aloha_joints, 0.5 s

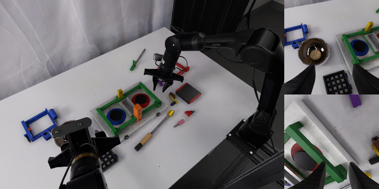R joints 9 111 -79 17 59 49, 362 -138 83, 3 24 -97, -66 -73 -20, 34. L joints -18 49 -35 -2 30 2, 261 224 228, 74 -19 -64, -27 -96 -2, 54. Camera 0 227 697, 49 -37 -79, -60 -80 0
[-0.312, 0.854, -0.615, -0.033, 0.516, 0.037, 0.55, 0.161, 1.942, -1.384, 0.289, 1.030, 0.864, 0.34]

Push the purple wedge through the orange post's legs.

[-0.312, 0.854, -0.615, -0.033, 0.516, 0.037, 0.53, 0.155, 1.989, -1.409, 0.037, 0.955, 0.694, 0.34]
